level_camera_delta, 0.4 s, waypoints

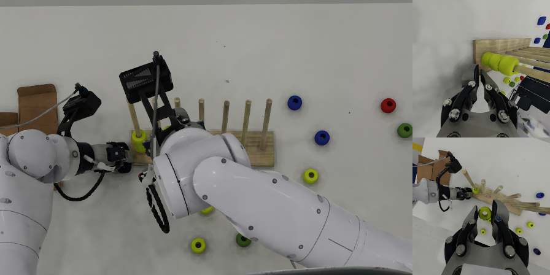R -59 830 321, -22 81 54, 92 0 38, 28. L -147 1034 344, 62 74 26, 77 -64 -1, 0. Camera 1052, 0 94 35, 100 0 0

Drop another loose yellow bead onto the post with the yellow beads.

R458476518500500500488 L499500500500500500500
